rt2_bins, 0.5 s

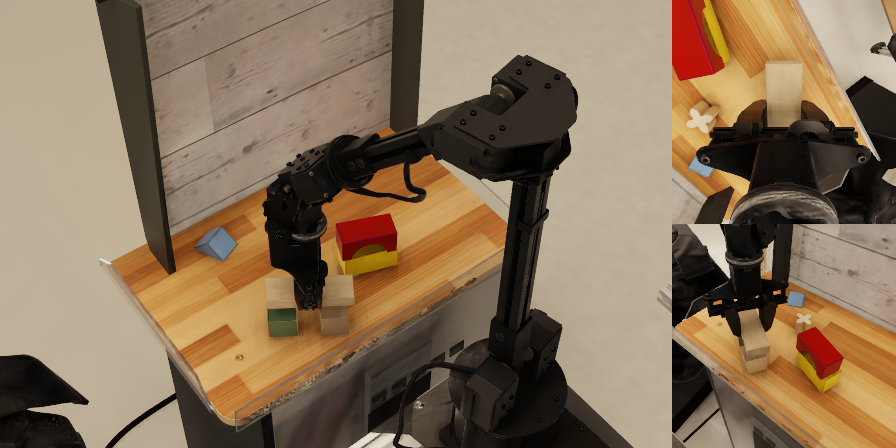R 229 46 62, 0 -1 -100, -82 57 0, 29. Camera -355 455 966, 53 -40 -75, -62 -79 -1

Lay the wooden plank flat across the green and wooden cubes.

0 127 128 120 127 127 128 42
